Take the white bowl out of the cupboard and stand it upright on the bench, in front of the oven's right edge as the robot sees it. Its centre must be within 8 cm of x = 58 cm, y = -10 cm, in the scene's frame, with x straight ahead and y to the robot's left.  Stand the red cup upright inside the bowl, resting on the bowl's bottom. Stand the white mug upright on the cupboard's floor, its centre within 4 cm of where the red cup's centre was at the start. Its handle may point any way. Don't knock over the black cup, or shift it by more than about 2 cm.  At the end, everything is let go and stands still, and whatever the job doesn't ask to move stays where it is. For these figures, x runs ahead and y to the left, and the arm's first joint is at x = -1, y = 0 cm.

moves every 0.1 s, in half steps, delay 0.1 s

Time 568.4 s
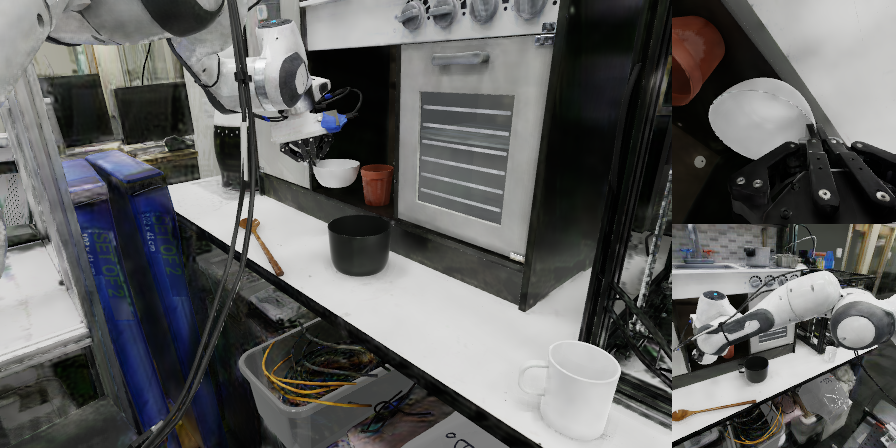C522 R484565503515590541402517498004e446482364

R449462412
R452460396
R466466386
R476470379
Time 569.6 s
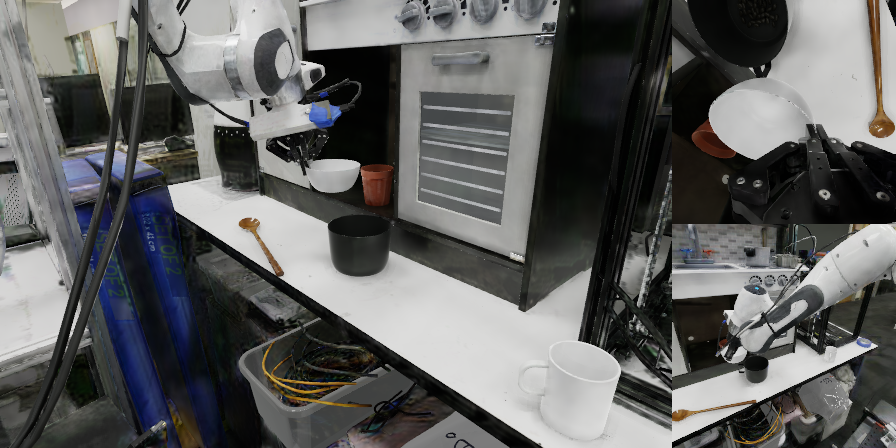C522 R485558465517590540402517504004e441453339

R550504417500506500496
R553506421500506500496
R554506423500506500496
R556508426500506500496
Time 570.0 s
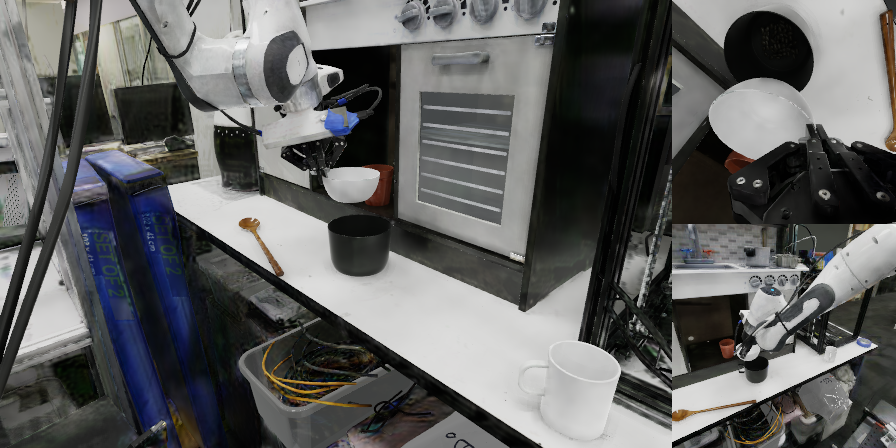C522 R495560453520590539402518510004e442450334

R555508427500506500496
R553510429502506501496
R553510429501508503496
R551512428501508503496
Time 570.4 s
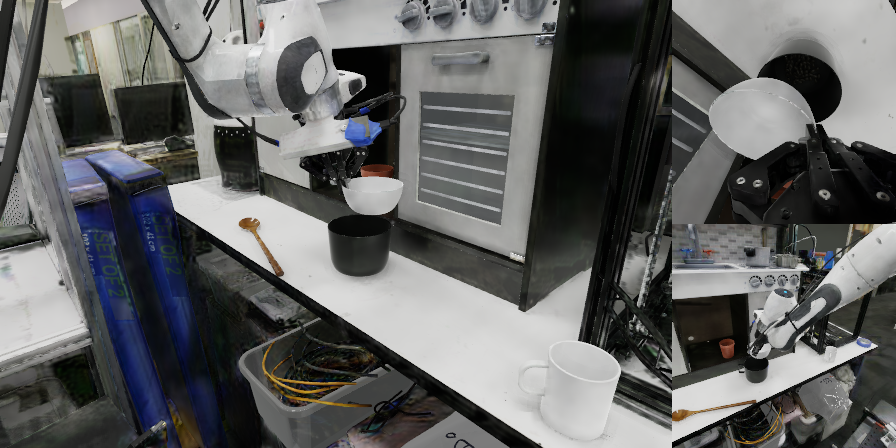C522 R503562444522590537403518515004e444449331

R551512428502508501496
R551512428500508500496
R549514428500510500496
R548514429500510500496
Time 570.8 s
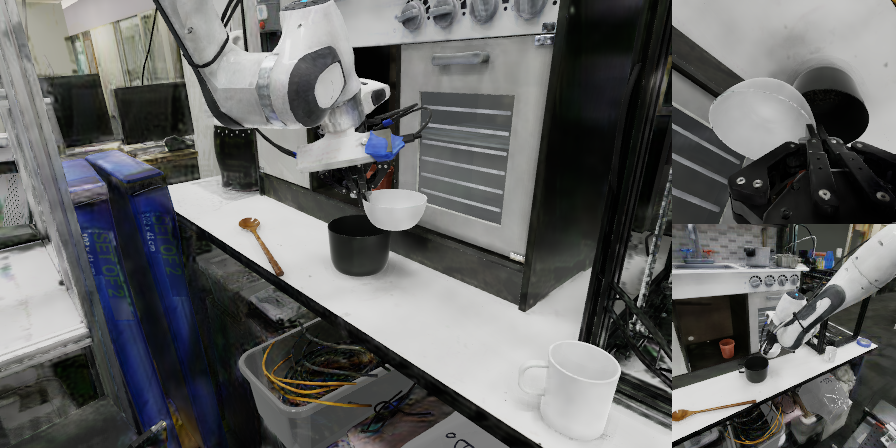C522 R512566433524590536404518521004e446448328

R546516429502512501496
R546518429502512501496
R543520426502512501496
R543522426502512501496
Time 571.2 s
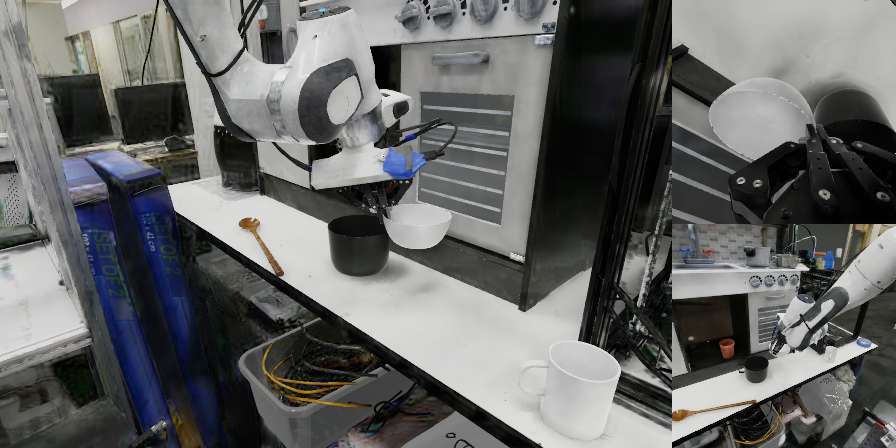C522 R521570421527590534406517530004e448448326

R539524424500512500496
R539526424500512500496
R537528426500510500496
R537530426503508499496
